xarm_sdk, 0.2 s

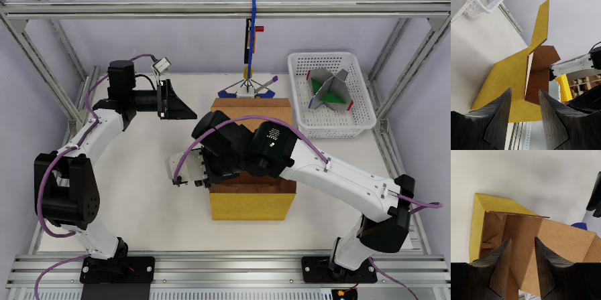R 186 33 295, 28 52 -81, 86 24 45, 30. L 351 95 277, 11 -99 -13, -55 -17 82, 35. Camera -167 1 954, 51 1 -86, 0 -100 -1
right.set_servo_cartesian([185.6, 33.4, 294.5, 150.9, -22.7, 117.5])
right.set_gripper_position(299)
left.set_servo_cartesian([351.4, 95.0, 276.8, 98.9, -33.9, 1.5])
left.set_gripper_position(356)

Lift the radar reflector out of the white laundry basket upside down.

right.set_servo_cartesian([182.2, 29.2, 326.5, 154.4, -37.7, 96.5])
right.set_gripper_position(305)
left.set_servo_cartesian([353.8, 95.1, 272.1, 99.1, -33.4, 1.5])
left.set_gripper_position(365)
